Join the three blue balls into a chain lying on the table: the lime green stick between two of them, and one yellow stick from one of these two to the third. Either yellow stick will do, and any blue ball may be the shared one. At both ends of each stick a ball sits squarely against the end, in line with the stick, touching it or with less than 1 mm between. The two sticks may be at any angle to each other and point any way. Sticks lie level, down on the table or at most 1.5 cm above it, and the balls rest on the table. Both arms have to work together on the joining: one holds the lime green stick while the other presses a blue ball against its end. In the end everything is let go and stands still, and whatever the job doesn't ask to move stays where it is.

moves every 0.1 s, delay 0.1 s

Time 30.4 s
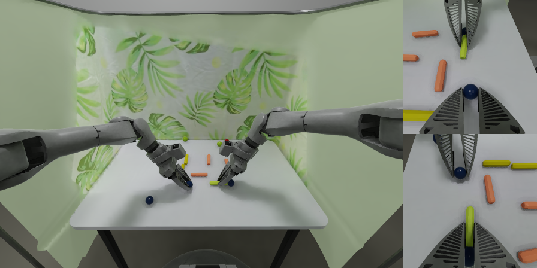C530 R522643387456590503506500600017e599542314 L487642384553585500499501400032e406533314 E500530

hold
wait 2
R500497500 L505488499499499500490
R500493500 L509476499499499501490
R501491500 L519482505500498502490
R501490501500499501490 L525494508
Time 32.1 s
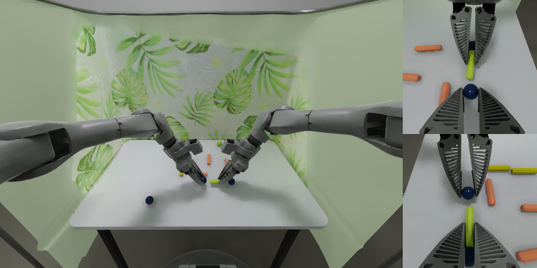C530 R522639386453588501503501600017e601542314 L503639387550587502505500400032e415532319 E500530

L504503500
R499500500500498502490 L502502500
R500500499500497504490
R501501499
hold
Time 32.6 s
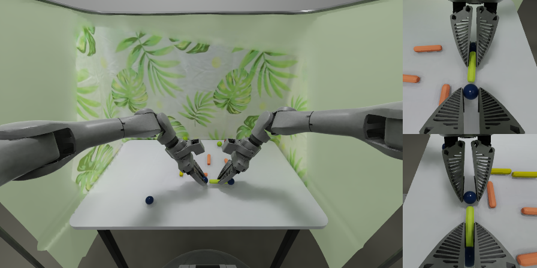C530 R521639386450587500501501600017e601543313 L504639387550587502505500400032e417532320 E500530

hold
hold
hold
hold
hold
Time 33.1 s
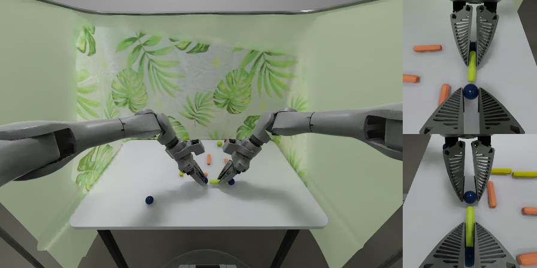C530 R522639386450587500501501600017e601543313 L504639387550587502505500400032e417533320 E500530

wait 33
L502503501
L503505501
L503504501
L503502501
L504500501
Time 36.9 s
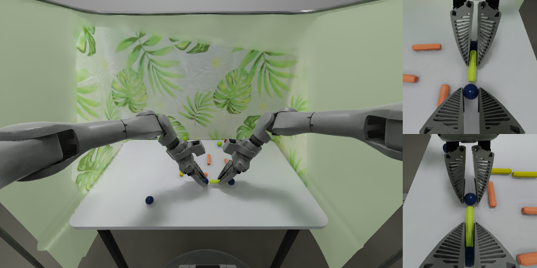C530 R522639386450587500500501600017e601543313 L505641387550587502506499400032e418533321 E500530

L505500500
L504500500
L504500500
L505499500
L503499500
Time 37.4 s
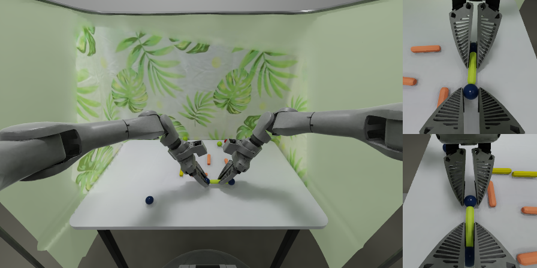C530 R522640386450587500500501600017e601543313 L507641387549587502505499400032e419533321 E500530

L502499500
L502499500
L502499500
L502499500
L502499500
L502498500
L501498500
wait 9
L501499500500500500514
L501499500500500500514
L501499500500500500513
hold
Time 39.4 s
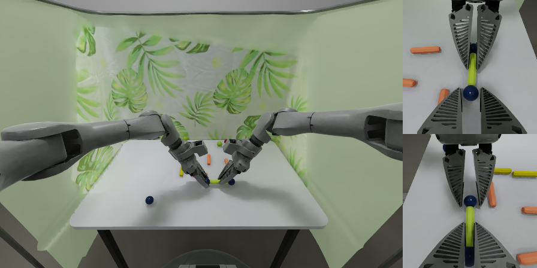C530 R522640386450587500500501600017e601543313 L507641387550587502505500400044e419533321 E500530

hold
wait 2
L495488500500497500500
L491474500500493500500
L484472506500487501500
L480477509499483502500
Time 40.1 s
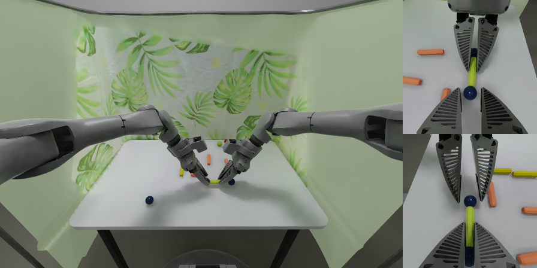C530 R522639386450587500500501600017e601543313 L505633388550587507515499401044e415531319 E500530

L481488508498482502500
L484496507498482502500
L484503504498481502500
L484506503498481503500
L483509503497481503500
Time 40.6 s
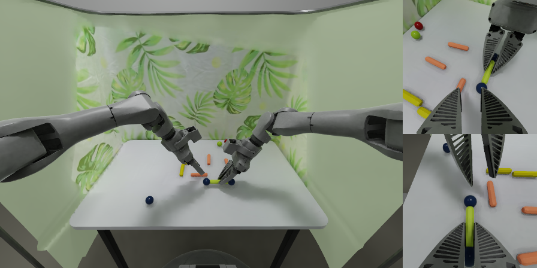C530 R522639386450587500500501600017e601543313 L497627394542588522547499412044e410533316 E500530

L484510503496482502500
L484511502496482502500
L483511503497482502500
L485513501496482502500
L484510504497481502500
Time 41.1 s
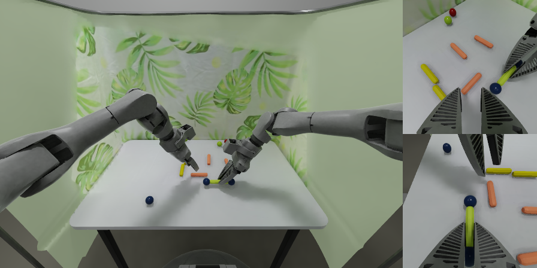C530 R522639386450587500500501600017e601543313 L490628398532590531574497433044e411541315 E500530

L484505509498481502500
L485507506498481502500
L487508505498481502500
L488508506498481501500e502495503
L487505508498481501500e499485505
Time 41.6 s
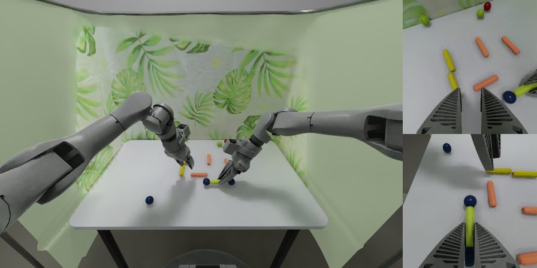C530 R522639386450587500500501600017e601543313 L484631400518592535592497461044e414544316 E500530

L481495516500481502500
L488496511500488501500
L487489515502490501500
L490495509501490501500
L490492512502490500500
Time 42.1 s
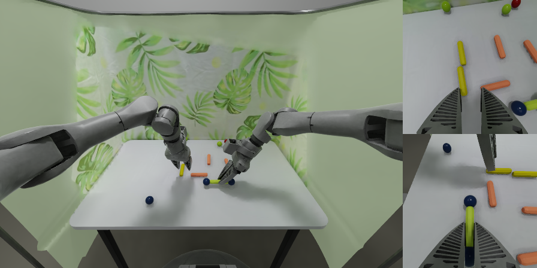C530 R522639386450587500500501600017e601543313 L479632403507593536598499482044e415534319 E500530

L492492511501492500500
L494495507500494501500e504482504
L494495508501494501500
L495494509501493500500
L495497506500494500500
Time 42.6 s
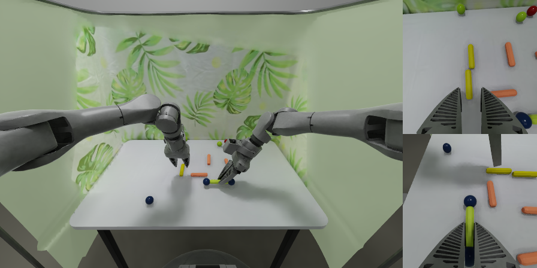C530 R522639386450587500500501600017e601543313 L476631406502593537600500494044e416527320 E500530

L496496505501497500500
L498498503
Le501495501
Le501495501
L500497502
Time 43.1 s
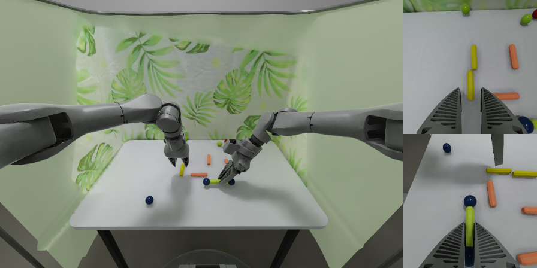C530 R522639386450587500500501600017e601543313 L475631407501593537600500496044e417524321 E500530

hold
L498501499
L499501499
hold
hold
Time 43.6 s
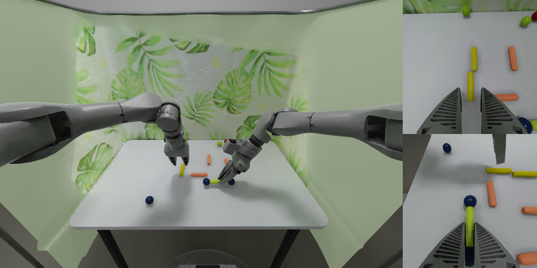C530 R522639386450587500500501600017e601543313 L475630407501593537600500497044e418524321 E500530

hold
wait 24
L500511502
L500519504
L499519502
L499516501e509495504
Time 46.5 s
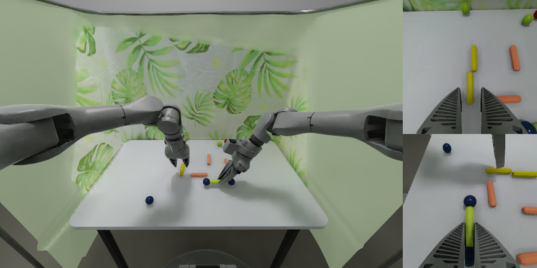C530 R522639386450587500500501600017e601543313 L475635408502593538600500497044e419524322 E500530

L499515502e510492505
L501503509
L501503506
L499505503
L498507502e507494503
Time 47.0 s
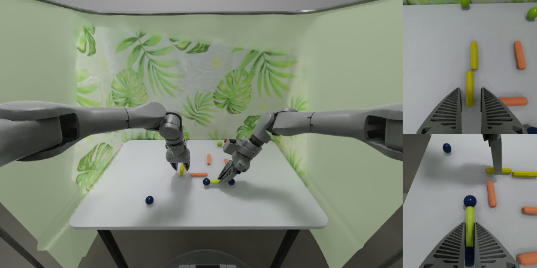C530 R522639386450587500500501600017e601543313 L476640409502593537600500497044e422523323 E500530

L498508501e508493503
L501499507
L501502505
L500504502
L499503501500499501460
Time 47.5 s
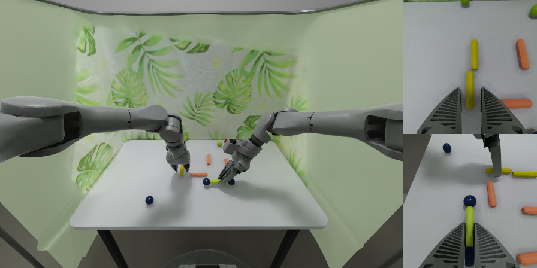C530 R522639386450587500500501600017e601543313 L476642410502593537600500497044e424522324 E500530

L498503500500499501460e504496501
L498503499500500500476e503496501
L499501500500500500484
L499502499500500500484
L499502499500500500484
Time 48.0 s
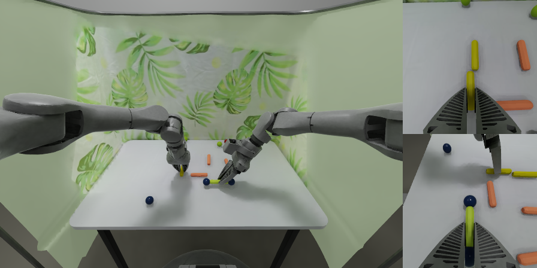C530 R522639386450587500500501600017e601543313 L476643410501592538600500498016e425521324 E500530

L499502499
L498502499
L499502499
L499502499
L499502499
L499502500
L499502500
L499501499
L499487498499504501490
L499472497499507500490
L503467496500513499490
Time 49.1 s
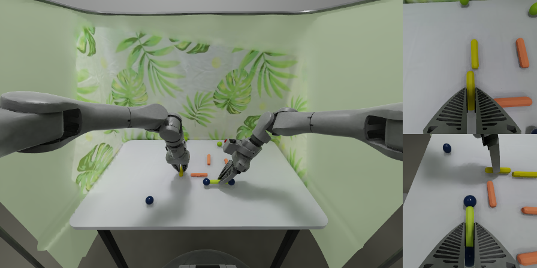C530 R522639386450587500500501600017e601543313 L475638409502593537600500492016e424518324 E500530

L505471494501518500490
L503481494501520500490
L502489494500519500490
L502495493500519501490
L504496493500520500490
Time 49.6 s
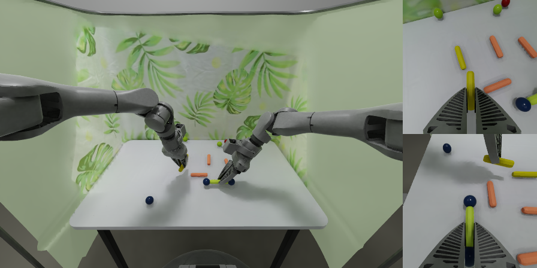C530 R522639386450587500500501600017e601543313 L478631405515593534591500459016e419511321 E500530

L504497491500519500490
L503498491500519500490
L505498491500519500490
L505497492500519500490
L506497492500520500490
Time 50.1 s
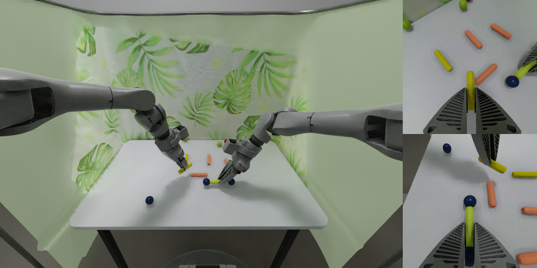C530 R522639386450587500500501600017e601543313 L480631400526593526571500429016e418509320 E500530

L507496493501519499490e497499499
L508495494501519499490e497500499
L507499492500519499490
L507500492500520499490
L508497495501520499490
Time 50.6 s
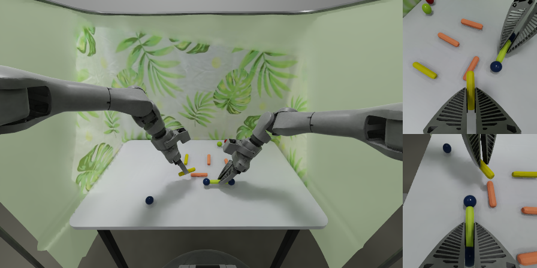C530 R522639386450587500500501600017e601543313 L483631394534593514541499409016e418508320 E500530

L508497496501519499490
L507499495501520500490
L507504494501518500490
L508508493501514499490
L506509493501510499490e500510502
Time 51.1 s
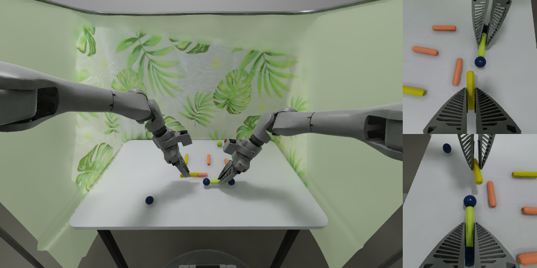C530 R522639386450587500500501600017e601543313 L485632391537593504512500401016e421508322 E500530

L503509494500506500490
L502509495500504500490
L501508497500503500490
L501507497
L501507498500502500490
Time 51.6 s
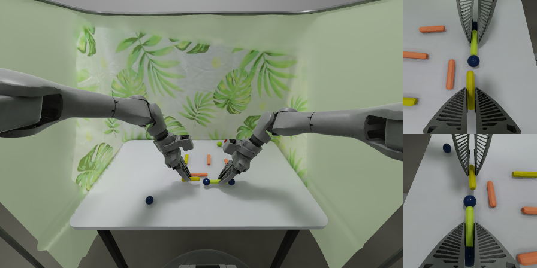C530 R522639386450587500500501600017e601543313 L487636388537593501503500400016e422511322 E500530

L501507498500503500490
L502506497
L501506498500502500490
L501504499
L501502499
